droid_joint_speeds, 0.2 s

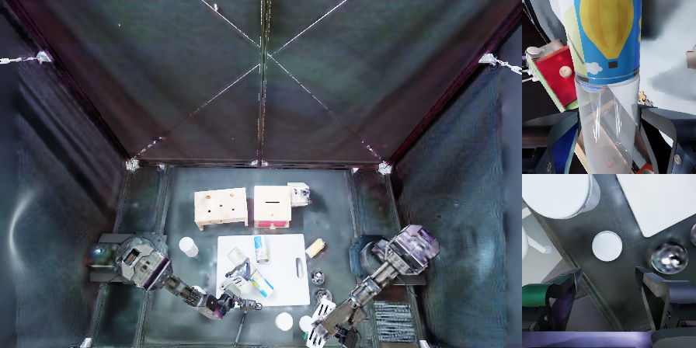R joints 40 5 20 0 63 -113, -230 -189 96, -1 1 -100, 89 -45 -2, 63. L joints -31 27 22 66 72 -21, -22 58 62, 80 -37 -47, -20 58 -79, 45. Camera -229 18 1237, 45 -2 -89, 1 -100 2

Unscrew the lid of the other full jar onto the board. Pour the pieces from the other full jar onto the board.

[0.00, 0.00, 0.00, 0.00, 0.00, 0.00, 0.00, 0.01, -0.13, 0.20, 0.13, -0.24, -0.46, 1.00]
